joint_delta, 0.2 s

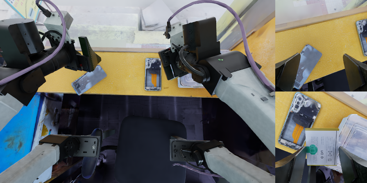R joints 19 81 55 -29 -1 -8, 318 -143 109, 53 19 -83, 44 -89 7, 64. L joints -4 69 46 -17 18 -2, 328 175 156, 71 -35 -61, -28 -94 22, 86. Camera 108 -19 578, 22 3 -97, 4 -100 -2

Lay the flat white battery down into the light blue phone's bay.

R628553500587674807459 L525542497404504801501
